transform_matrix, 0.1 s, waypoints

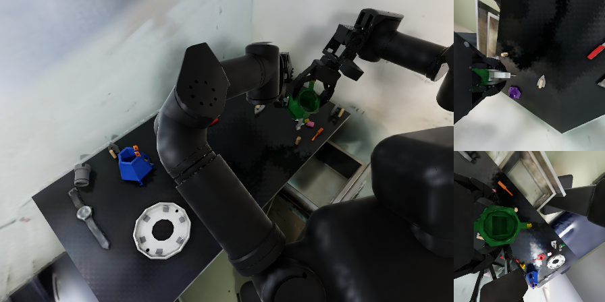R 495 -52 162, -21 46 -86, 23 88 41, 84. L 534 5 154, 22 -41 -89, 84 -39 39, 22. Camera -29 326 767, 54 -12 -83, -21 -98 1
right matrix: -0.949 0.232 -0.214 0.495 0.113 0.883 0.456 -0.052 0.295 0.409 -0.864 0.162; gripper: 0.084
left matrix: 0.501 0.836 0.225 0.534 0.828 -0.386 -0.407 0.005 -0.254 0.390 -0.885 0.154; gripper: 0.022

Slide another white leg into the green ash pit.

right matrix: -0.949 0.236 -0.208 0.496 0.119 0.881 0.457 -0.054 0.291 0.409 -0.865 0.162; gripper: 0.042
left matrix: 0.503 0.836 0.221 0.523 0.825 -0.388 -0.412 0.021 -0.258 0.389 -0.884 0.183; gripper: 0.024
